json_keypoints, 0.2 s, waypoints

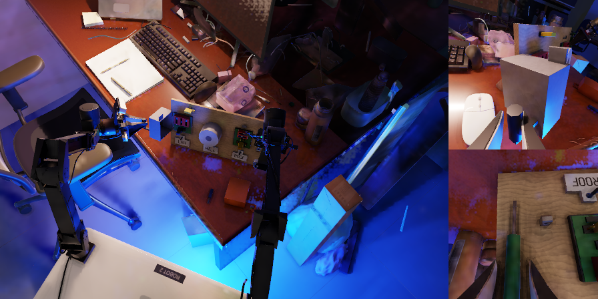R 543 -164 137, 47 7 -88, -7 100 4, 36. L 458 288 126, 62 -77 -18, -72 -64 27, 20. Camera -153 -269 1244, 47 19 -86, 37 -93 0
{"right": {"points": [486.6, -172.8, 242.1, 545.2, -191.8, 135.4, 541.1, -136.2, 137.8]}, "left": {"points": [383.9, 379.9, 147.2, 443.3, 274.9, 131.5, 472.4, 300.8, 120.5]}}

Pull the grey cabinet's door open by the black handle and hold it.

{"right": {"points": [452.7, -175.5, 268.5, 510.5, -194.0, 161.2, 506.9, -138.3, 164.2]}, "left": {"points": [383.9, 379.8, 147.5, 443.7, 275.1, 131.6, 472.0, 300.3, 120.9]}}
